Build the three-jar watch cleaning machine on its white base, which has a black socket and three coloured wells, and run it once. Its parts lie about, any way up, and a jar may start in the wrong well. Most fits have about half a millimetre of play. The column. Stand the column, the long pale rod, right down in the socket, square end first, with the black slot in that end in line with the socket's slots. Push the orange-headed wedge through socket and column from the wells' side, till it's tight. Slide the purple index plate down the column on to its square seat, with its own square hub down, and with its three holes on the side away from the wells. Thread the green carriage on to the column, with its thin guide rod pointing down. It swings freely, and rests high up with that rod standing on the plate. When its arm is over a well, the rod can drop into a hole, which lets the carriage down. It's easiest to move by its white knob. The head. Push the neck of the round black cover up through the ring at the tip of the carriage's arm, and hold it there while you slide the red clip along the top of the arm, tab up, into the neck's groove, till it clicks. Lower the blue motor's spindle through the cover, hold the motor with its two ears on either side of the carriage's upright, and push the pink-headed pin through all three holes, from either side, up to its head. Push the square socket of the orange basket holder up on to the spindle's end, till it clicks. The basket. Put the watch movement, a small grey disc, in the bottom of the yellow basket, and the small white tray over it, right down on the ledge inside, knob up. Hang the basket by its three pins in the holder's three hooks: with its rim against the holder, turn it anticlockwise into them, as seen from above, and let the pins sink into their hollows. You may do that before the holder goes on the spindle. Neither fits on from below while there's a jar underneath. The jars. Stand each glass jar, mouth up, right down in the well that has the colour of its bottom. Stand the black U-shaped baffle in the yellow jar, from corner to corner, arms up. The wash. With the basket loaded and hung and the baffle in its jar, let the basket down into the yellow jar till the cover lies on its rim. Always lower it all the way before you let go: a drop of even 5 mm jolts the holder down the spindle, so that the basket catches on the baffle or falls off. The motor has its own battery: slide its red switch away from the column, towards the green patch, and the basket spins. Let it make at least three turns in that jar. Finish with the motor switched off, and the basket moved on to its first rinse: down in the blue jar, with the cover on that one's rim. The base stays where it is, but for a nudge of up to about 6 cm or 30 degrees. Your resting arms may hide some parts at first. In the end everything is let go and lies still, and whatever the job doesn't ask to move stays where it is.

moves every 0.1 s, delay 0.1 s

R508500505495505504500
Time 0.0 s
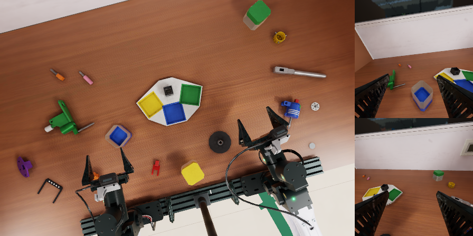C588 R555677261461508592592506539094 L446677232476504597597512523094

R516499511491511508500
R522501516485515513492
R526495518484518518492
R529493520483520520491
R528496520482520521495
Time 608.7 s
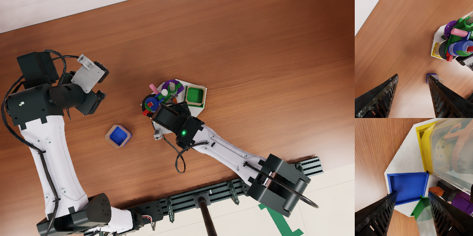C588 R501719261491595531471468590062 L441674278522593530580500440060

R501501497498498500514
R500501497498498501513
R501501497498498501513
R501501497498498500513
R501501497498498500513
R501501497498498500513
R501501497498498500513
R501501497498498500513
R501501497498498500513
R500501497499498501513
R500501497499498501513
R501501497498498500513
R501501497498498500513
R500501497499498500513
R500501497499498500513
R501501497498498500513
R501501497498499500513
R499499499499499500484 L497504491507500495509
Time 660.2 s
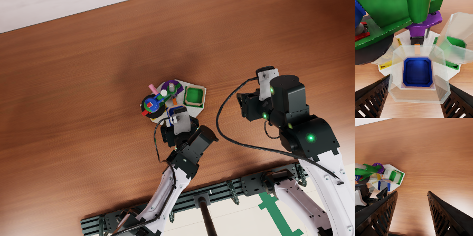C588 R549674276475585546596516524060 L499714256479574564597506524082

L510449488511496493500
L505447497510498493500
L503446504509501493500
L500431517507510493485
L498418524504518493485
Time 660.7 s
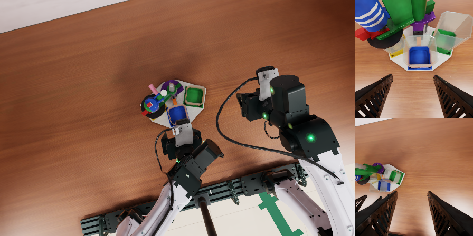C588 R549674276475585546596516524060 L500705247480576562597509521078

L494407529502525494484
L494404529501530495491
L496414528498534497500
L497423528496536498500
L497440528497537497500
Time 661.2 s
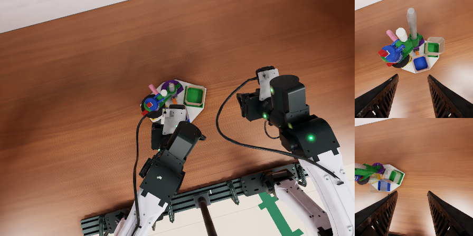C588 R549674276475585546596516524060 L494678255498584554599507492059

L497455528497538497500
L494470525497538497500
L493476526499538497500
L491481526500537497500
L490484526501537497500
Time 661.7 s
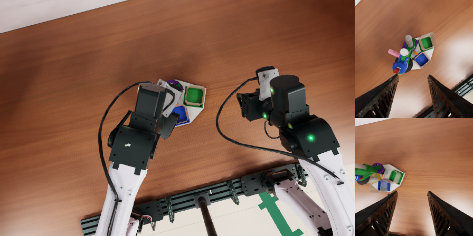C588 R549674276475585546596516524060 L489671263518593531587500451059

L493488526504532497500
L496493525507527497500
L503498519508518497500
L506501515508510497500
L502490517511504498500
